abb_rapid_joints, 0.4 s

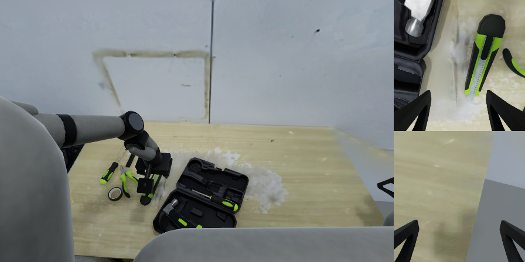R joints 39 50 53 -113 19 45 -53, 360 -536 147, 57 9 -82, 17 -99 1, 89. L joints -54 44 -79 -81 -71 -44 -32, 430 207 101, 3 0 -100, 11 99 0, 60. Torso joints 720. Base. Camera 65 59 699, 69 1 -72, 0 -100 -2
T_ROB_R: MoveAbsJ [39.0,50.1,53.4,-113.4,19.4,45.2,-53.0], vmax, fine, tool0;
T_ROB_R: g_MoveTo 89.1;
T_ROB_L: MoveAbsJ [-54.1,44.2,-78.6,-81.4,-71.0,-44.4,-32.3], vmax, fine, tool0;
T_ROB_L: g_MoveTo 60.0;
Set_torso [720.0];
Set_base [0.0,0.0,0.0];

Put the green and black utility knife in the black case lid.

T_ROB_L: MoveAbsJ [-54.1,40.9,-76.7,-73.7,-87.3,-52.2,-17.6], vmax, fine, tool0;
T_ROB_L: g_MoveTo 60.8;
Set_base [-0.1,0.2,0.0];
